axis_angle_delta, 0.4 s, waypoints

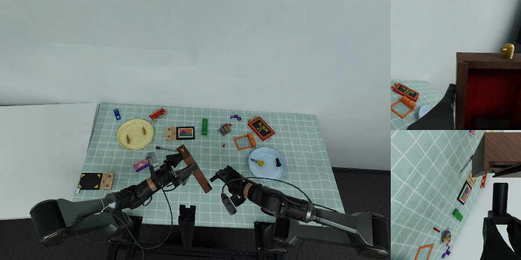R 158 -69 246, 55 58 -59, 35 48 80, 17. L 181 55 303, 56 -79 23, -75 -38 54, 86. Camera -141 30 1025, 53 1 -85, 6 -100 3

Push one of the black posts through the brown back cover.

right position: -0.1 0.1 0.1; rotation: -0.26 -0.86 -0.44 0.3; gripper: 0.3
left position: 0.0 -0.1 0.0; rotation: 0.95 0.24 0.19 0.6; gripper: 7.4
